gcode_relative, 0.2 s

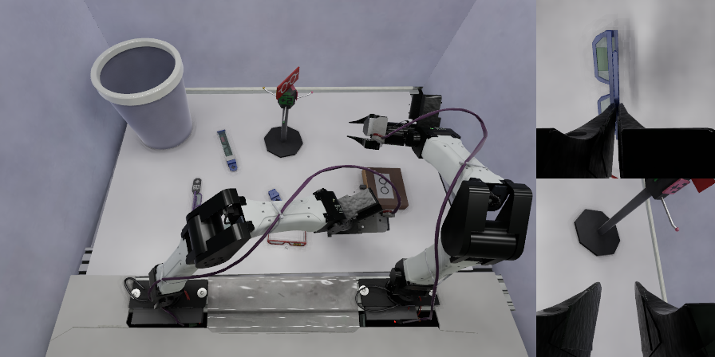R 406 -196 205, 36 89 -29, 76 -9 65, 35. L 186 -155 61, 28 -40 -87, -95 -2 -30, 3. Camera -112 42 851, 49 0 -87, -1 -100 0

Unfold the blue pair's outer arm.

T1 G91 G1 X-19.1 Y11.5 Z1.8 A-1.2 B4.3 C1.8 S34.3
T2 G91 G1 X-0.7 Y6.5 Z6.0 A0.8 B-4.8 C0.4 S0.0
